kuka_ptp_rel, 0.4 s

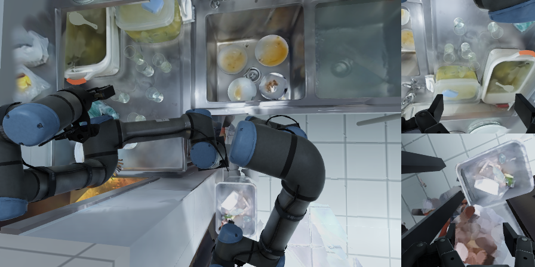R joints 63 -99 -111 -69 89 -87, -347 148 492, 16 -5 -99, -85 50 -16, 62. L joints 0 -142 58 2 -63 89, 253 413 955, 45 12 -88, 0 99 14, 88. Camera 13 -7 1575, 8 19 -98, -16 -97 -20

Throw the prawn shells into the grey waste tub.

R: PTP_REL {A1 2.22, A2 -21.87, A3 3.85, A4 21.65, A5 0.81, A6 -13.53}
R: GRIP(21.4)
